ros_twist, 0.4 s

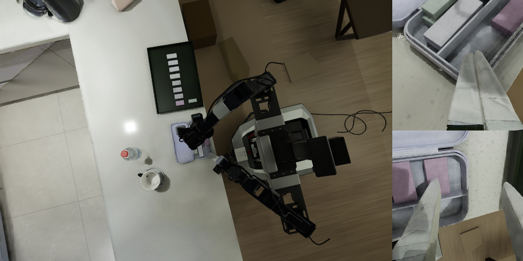R 368 -237 59, 20 -36 -91, -5 -93 36, 49. L 315 -57 21, 56 -72 -41, -79 -62 0, 0. Camera 389 -92 1234, -2 -9 -100, -97 23 0

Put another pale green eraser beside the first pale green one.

right_twist: {linear: {x: 0.013, y: 0.114, z: -0.002}, angular: {x: 0.30, y: 0.03, z: 0.01}}
right_gripper: {position: 0.050}
left_twist: {linear: {x: 0.000, y: 0.000, z: 0.000}, angular: {x: 0.00, y: 0.00, z: 0.00}}
left_gripper: {position: 0.000}
